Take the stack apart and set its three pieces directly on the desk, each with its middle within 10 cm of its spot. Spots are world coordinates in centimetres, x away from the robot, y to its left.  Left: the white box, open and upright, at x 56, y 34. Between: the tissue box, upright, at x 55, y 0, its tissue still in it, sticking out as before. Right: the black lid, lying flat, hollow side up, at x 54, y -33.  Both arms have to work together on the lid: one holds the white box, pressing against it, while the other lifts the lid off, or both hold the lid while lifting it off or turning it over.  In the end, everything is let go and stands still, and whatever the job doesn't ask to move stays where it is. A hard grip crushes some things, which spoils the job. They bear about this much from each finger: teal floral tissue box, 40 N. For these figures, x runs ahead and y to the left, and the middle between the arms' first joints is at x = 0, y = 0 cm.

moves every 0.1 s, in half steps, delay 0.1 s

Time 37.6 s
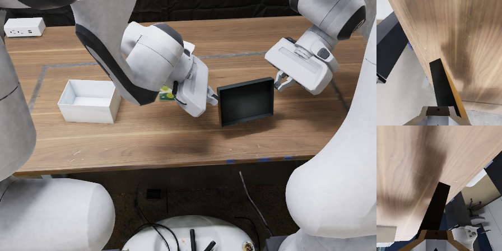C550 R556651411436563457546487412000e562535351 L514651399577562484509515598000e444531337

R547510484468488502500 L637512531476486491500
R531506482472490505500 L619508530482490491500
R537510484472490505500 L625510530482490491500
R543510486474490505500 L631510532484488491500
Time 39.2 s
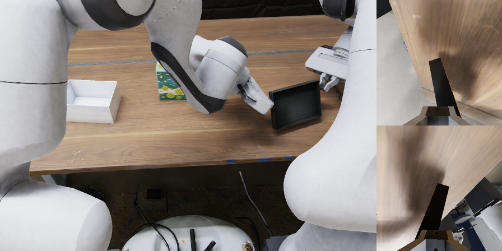C550 R594663421444560443546466418000e575558371 L553663407581557486491535593000e459550355

R448542529499490514500 L534548580510504504500
R444544533509490512500 L532550580515506511500
R446548529517490511500 L537550572519508517500
R449552526524488509500 L541550564521510519500
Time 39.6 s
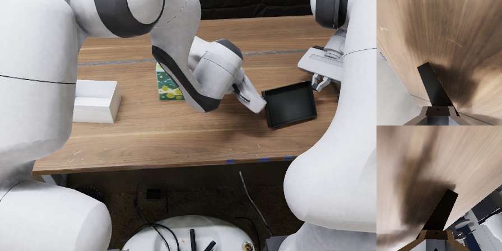C550 R592669429447564444549469419000e574564375 L550670416578562488491530595000e461556358

R452536508515490511500 L546534548515508513500
R452534500517492511500 L548532542517506515500
R450532494517492511500 L546530538517506515500
R451528488515492511500 L544526536515506513500
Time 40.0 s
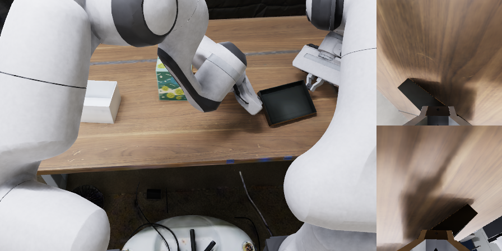C550 R591675435451572451552478417000e573565376 L549676421571570492491520598000e465559359

R451524482513492511500 L544526532513506513500
R449520477513494511500 L542524532513504511500
R449516475511494511500 L543522530511504511500
R449512471509496510500 L543522528510504508500
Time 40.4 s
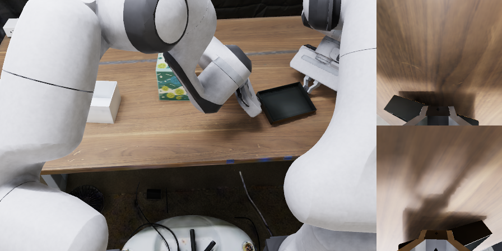C550 R591680438454578457554486417000e572565376 L549679423565576496492512599000e469561358

R447508469505496512500 L543524526508504506500
R447506469505496512500 L543524526508502504500
R448504467503496514500 L543524526508502504500
R448500467501496514500 L543518524
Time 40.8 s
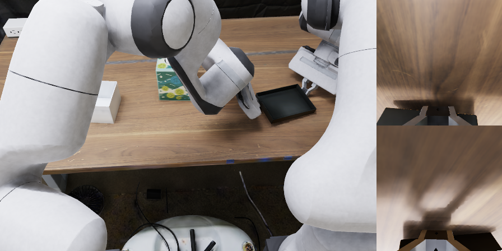C550 R591683439455581462554490416000e571565376 L549681424561579498493508599000e471562358

R450496465497496514500 L543514522
R450492463495496514500 L545508522
R450492463495496514500 L545506520
R450492463495496514500 L545506520
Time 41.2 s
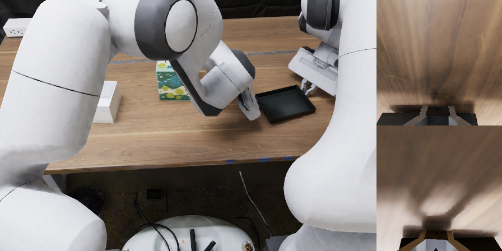C550 R591684439456582463554491416000e571565376 L549682424560580499493507600000e472563358

R450492463495496514500 L545506520
R450492463495496514500 L545506520
R450492463495496514500 L545506520
R454492466495496514500 L539514520
R460494468497496512500 L535520518
R471490471497496512500 L523522515500500500500
R483488475498496510500 L513522513
R505478480500496506500 L496514510500500502500
R527470487502498504500 L476508505500502504500
